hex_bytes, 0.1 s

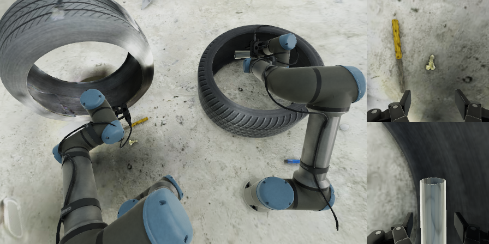R 318 934 858, -42 75 52, 0 -57 82, 66. L -388 823 312, -7 100 -3, 41 0 -91, 70. Camera 994, -8 92 39, 100 9 0

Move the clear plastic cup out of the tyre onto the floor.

7F68028248008008003F0800800800800800800335
